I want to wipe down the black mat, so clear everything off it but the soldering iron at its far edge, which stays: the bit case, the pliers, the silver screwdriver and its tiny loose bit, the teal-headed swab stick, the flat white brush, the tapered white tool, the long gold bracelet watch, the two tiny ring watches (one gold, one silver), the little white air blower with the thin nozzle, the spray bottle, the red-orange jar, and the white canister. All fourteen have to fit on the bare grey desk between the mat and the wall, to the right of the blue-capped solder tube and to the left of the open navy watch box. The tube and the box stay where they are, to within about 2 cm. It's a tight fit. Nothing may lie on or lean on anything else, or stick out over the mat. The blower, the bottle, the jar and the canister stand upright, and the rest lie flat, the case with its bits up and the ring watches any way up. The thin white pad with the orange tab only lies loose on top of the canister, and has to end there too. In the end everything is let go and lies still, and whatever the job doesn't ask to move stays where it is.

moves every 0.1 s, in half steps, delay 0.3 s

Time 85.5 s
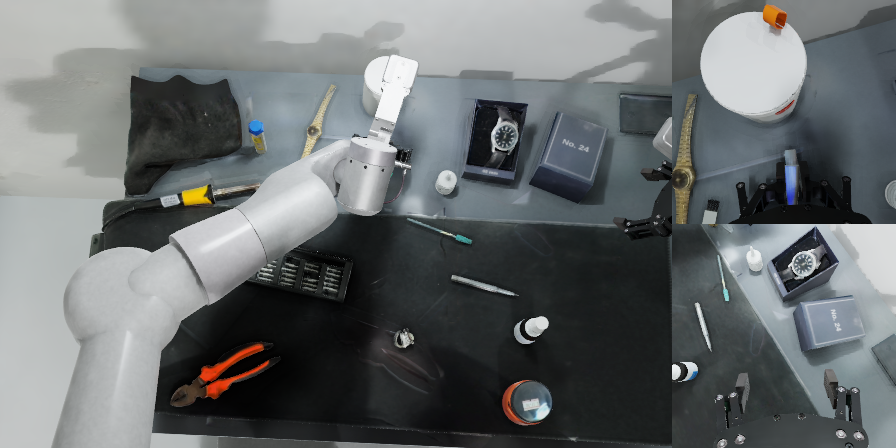C574 R599756330452582531554500584071e624712231 L521800366513586549596500473013e449725289

L503508495
L503504497
L503504497498500500491
L503504497498500500489
L503502497500500500493
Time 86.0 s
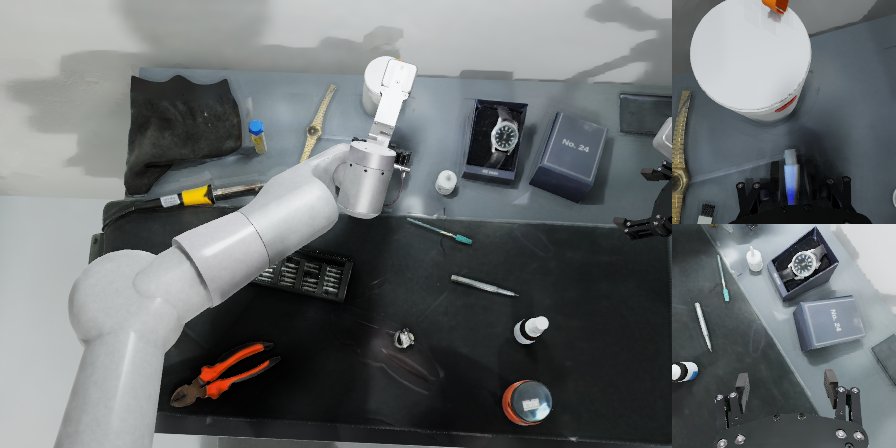C574 R599756330452582531554500584071e624712231 L521803365513586549596500474024e450726289

hold
hold
hold
hold
L500500500500500500507
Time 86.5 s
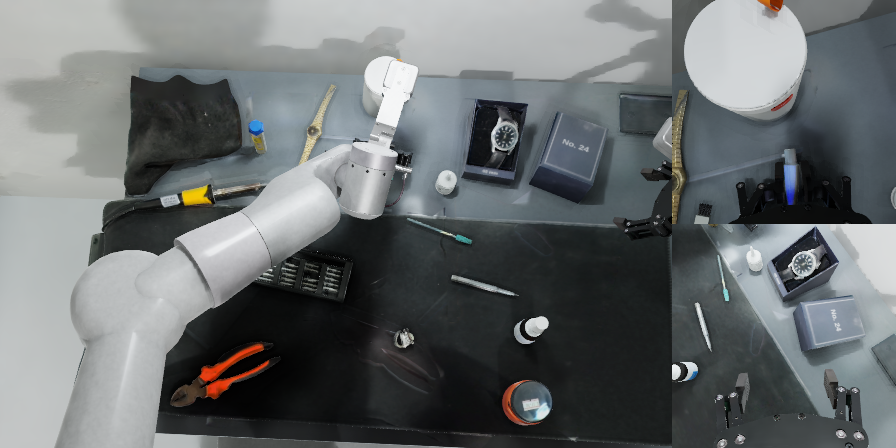C574 R599756330452582531554500584071e624712231 L522803365513587548596500474015e450726289

L500498500500500500507
L500492500
L500488500
L500474502
L497464505
L499452504
L499446502
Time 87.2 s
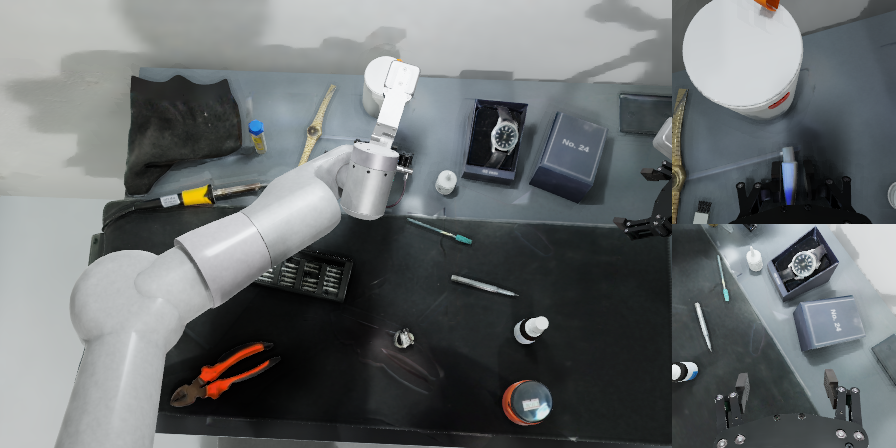C574 R599756330452582531554500584071e624712231 L522802365513587548596500474021e450726289

L499464504e490498502
L499486504e496506499
hold
hold
hold
